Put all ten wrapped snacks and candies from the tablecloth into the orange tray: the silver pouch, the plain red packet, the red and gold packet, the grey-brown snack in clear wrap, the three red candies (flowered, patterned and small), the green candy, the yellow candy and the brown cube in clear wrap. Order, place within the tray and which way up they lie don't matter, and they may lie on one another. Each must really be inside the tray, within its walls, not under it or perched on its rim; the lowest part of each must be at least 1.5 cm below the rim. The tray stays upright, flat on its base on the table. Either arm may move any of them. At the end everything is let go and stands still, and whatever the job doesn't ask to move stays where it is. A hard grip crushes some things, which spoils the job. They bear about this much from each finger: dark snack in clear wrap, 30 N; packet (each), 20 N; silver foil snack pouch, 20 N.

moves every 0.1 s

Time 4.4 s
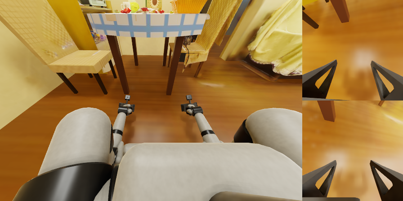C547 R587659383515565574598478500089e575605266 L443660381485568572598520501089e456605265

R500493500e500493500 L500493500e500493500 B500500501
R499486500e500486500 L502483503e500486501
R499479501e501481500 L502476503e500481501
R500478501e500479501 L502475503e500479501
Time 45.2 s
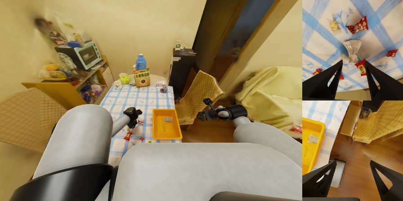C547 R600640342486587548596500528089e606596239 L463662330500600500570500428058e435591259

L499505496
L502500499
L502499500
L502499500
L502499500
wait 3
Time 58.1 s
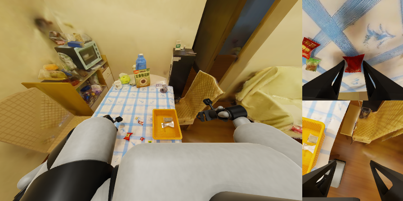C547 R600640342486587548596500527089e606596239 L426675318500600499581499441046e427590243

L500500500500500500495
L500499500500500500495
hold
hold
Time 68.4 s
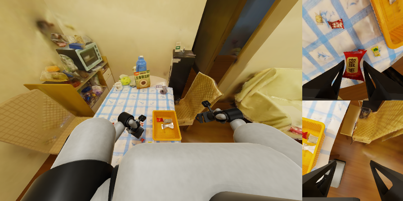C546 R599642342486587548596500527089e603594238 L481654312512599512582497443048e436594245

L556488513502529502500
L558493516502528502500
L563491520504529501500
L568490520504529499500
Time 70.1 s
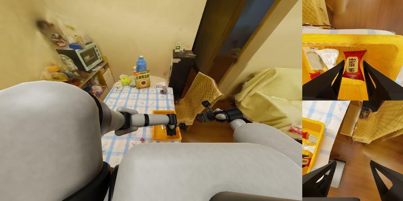C546 R599642342486587548596500527089e603594238 L542670321517599500501500400048e469577293

hold
hold
hold
L500499500500500501514
L500498500500500501510
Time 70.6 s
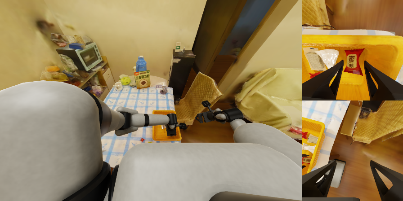C546 R599642342486587548596500527089e603594238 L542670321517599500501500400053e469577293

L498490500
L493483500
L484470502
L472462505500498502500
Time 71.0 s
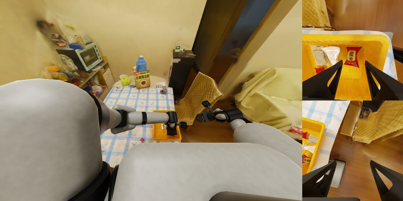C546 R599642342486587548596500527089e603594238 L541664320518598499500499400059e466574294

L454464509500495503500
L441470510501493504500
L429487512501492505500
L427499511500493505500
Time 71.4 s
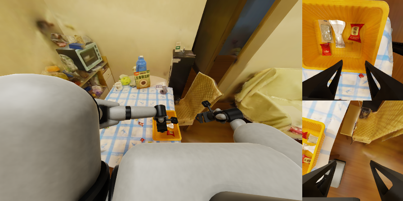C546 R599642342486587548596500527089e603594238 L518653322514599500507499400059e447564292

L427505511500493504500
L429505510500493504500
L431504509500493503500
L431504510500493503500
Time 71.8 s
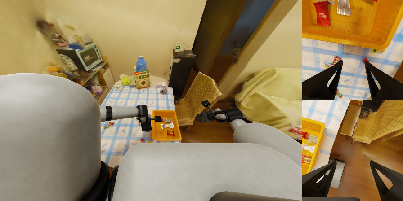C546 R599642342486587548596500527089e603594238 L491656324511599500516498401059e433556285

L430503511501493504500
L431504510500493504500
L429505510500493504500
L429505509500493504500
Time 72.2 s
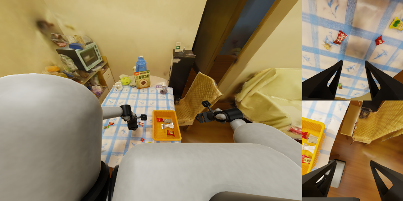C546 R599642342486587548596500527089e603594238 L468658327508600501523499403059e426550278

L430505508500493504500
L431506505499493503500
L431507504499493503500
L430506504499493504500
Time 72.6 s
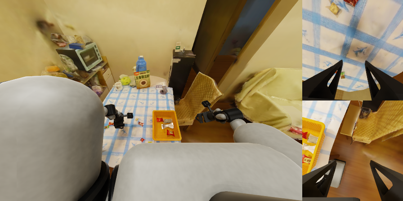C546 R599642342486587548596500527089e603594238 L438660331503600501533500406059e421547273

L432507504498493503500
L434507504498494503500
L439510503499496502500
L445513502
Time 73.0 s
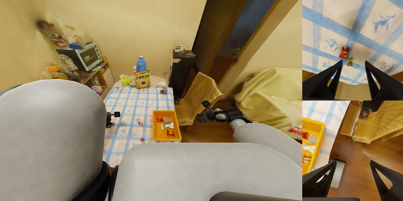C546 R599642342486587548596500527089e603594238 L411663334500600501539501408059e420550272

L463517499
L482519499
L500513500
L504505501
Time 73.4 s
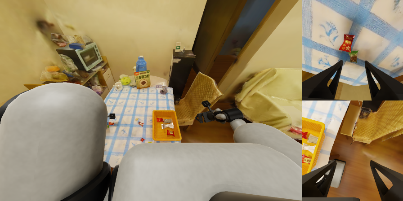C546 R599642342486587548596500527089e603594238 L403669333500600500539500408059e422555273

hold
L501499502
L501498502
L501499502
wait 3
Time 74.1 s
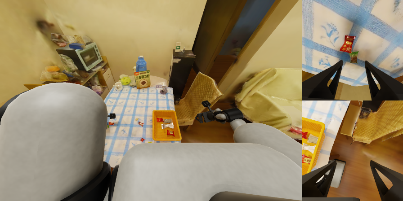C546 R599642342486587548596500527089e603594238 L403669334500600500539500408059e422556273

hold
L500508499500499500493
L501516499500499500493
L502519497
L503517497
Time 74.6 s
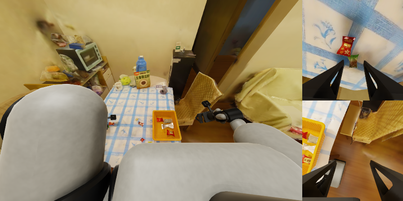C546 R599642342486587548596500527089e603594238 L403674333500600499540499408051e424559274

L501508500
L500502501
hold
hold
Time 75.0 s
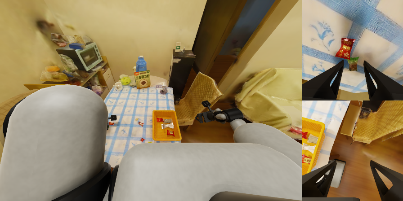C546 R599642342486587548596500527089e603594238 L404676334500600499540499408051e425561275

hold
hold
L500500500501500501468
L500500500501500501468
L499500499500500500482
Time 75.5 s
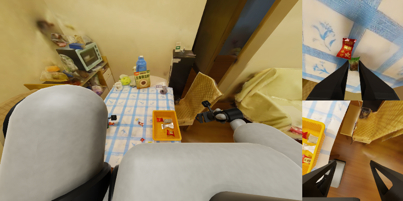C546 R599642342486587548596500527089e603594238 L403675334500600501540501408025e424561275

L500499499500500500495
L500500498500500500495
L500500499500500500495
L499500499500500500505
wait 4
L499488499500500500507
L500476499
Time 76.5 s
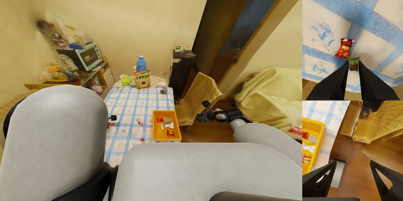C546 R599642342486587548596500527089e603594238 L404674332501600500540499408025e423558273

L498456501500501501500
L495439508501502501500
L507435508502504501500
L521441503501504502500
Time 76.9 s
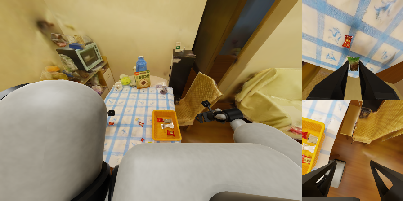C546 R599642342486587548596500527089e603594238 L407654333499600500536500407025e417544268

L546464498500505500500
L559482497501505500500
L565491496501506500500
L566493495500506499500
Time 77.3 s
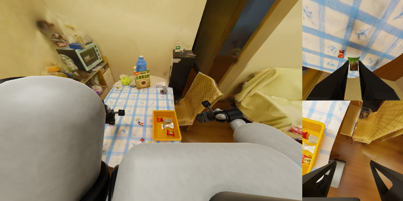C546 R599642342486587548596500527089e603594238 L430648329499600498529498404025e417538267

L567492499501506499500
L568490501502506500500
L569492498502507499500
L569492498502507499500
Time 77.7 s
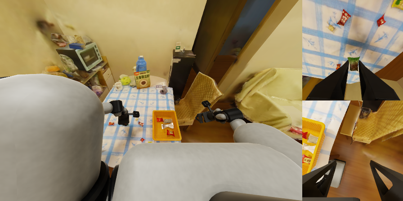C546 R599642342486587548596500527089e603594238 L454647327500600498523498403025e420542271

L568492498501506500500
L570492498501507499500
L572492498502508499500
L571491497502507499500
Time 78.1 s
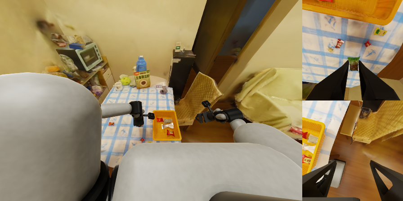C546 R599642342486587548596500527089e603594238 L483645324499600498515498401025e429552282

L572491496501507499500
L572492496501507499500
L569500495501507499500
L567506495501506499500
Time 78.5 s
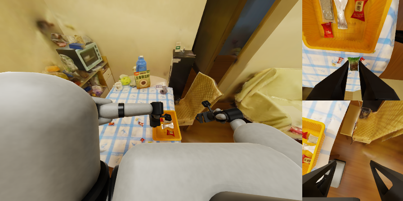C546 R599642342486587548596500527089e603594238 L510644323499600499507499400025e445561292

L546530496501506499500e541521513
L527551496500507499500e531522503
L506558497499503501500
L505553498
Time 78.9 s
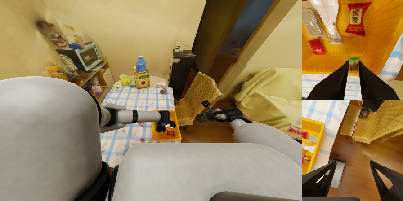C546 R599642342486587548596500527089e603594238 L517664322499600499502499400025e456571293

L507538499
L506527500
L505511502
L506501502
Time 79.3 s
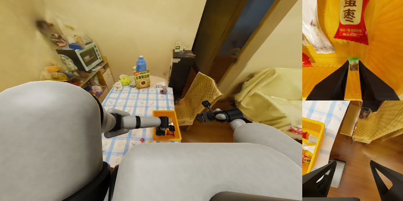C546 R599642342486587548596500527089e603594238 L518675321499600498501498400025e460576291

L504497503
L504497502
L504497503
L503498503
L503498502
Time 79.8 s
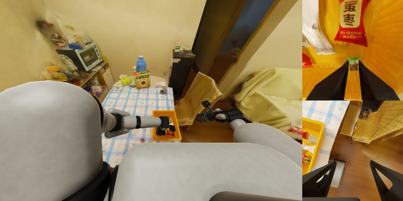C546 R599642342486587548596500527089e603594238 L519674321499600498501498400025e460576291

L502498502
L501498502
L500498502
L500499501
hold
L500499500500500500518
L500497500500500500518
